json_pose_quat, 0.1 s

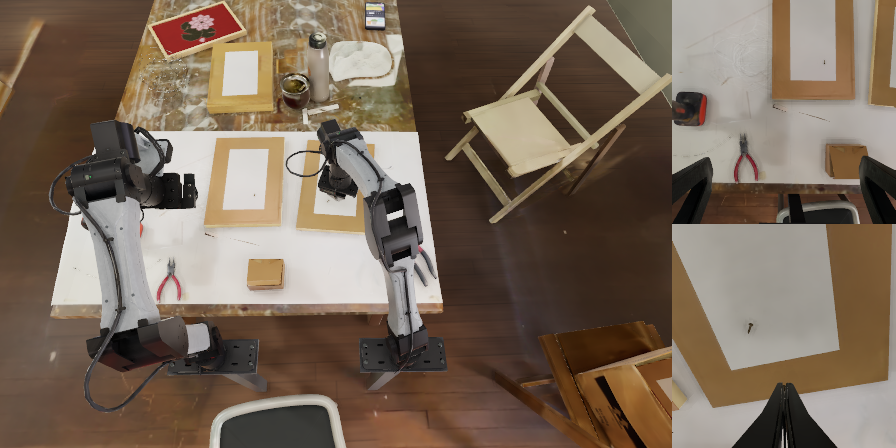R 408 -78 93, 6 3 -100, -31 -95 -4, 3. L 274 278 319, 47 0 -88, 3 -100 2, 98. Camera -160 -49 1002, 47 -2 -88, -2 -100 2
{"right": {"position": [0.408, -0.078, 0.093], "rotation": [0.018, -0.987, 0.158, -0.025], "gripper": 0.003}, "left": {"position": [0.274, 0.278, 0.319], "rotation": [0.005, 0.970, 0.014, 0.241], "gripper": 0.098}}

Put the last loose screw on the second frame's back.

{"right": {"position": [0.439, -0.089, 0.049], "rotation": [0.007, -0.993, 0.120, -0.007], "gripper": 0.000}}
